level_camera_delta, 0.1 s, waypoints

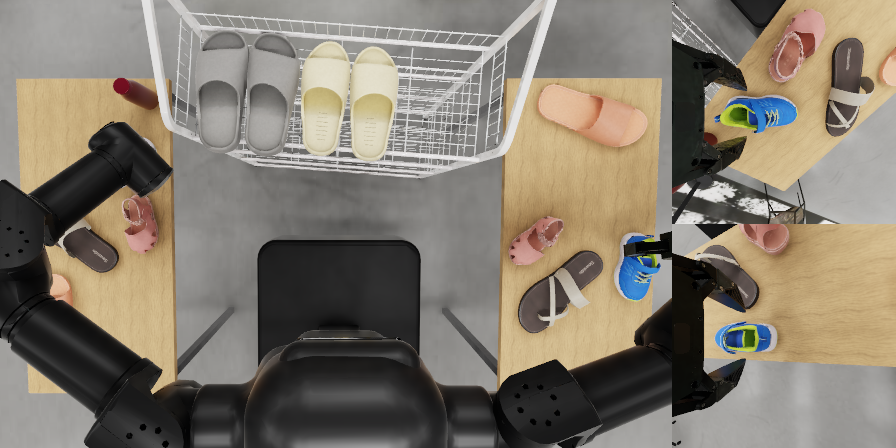R 728 1131 -142, -2 97 -26, 100 0 -5, 86. L -500 1132 90, -41 91 9, -60 -34 72, 86. Camera 1109, -1 100 -6, 100 1 0

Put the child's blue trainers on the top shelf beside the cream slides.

R502512494500502500501 L494514500500501500501
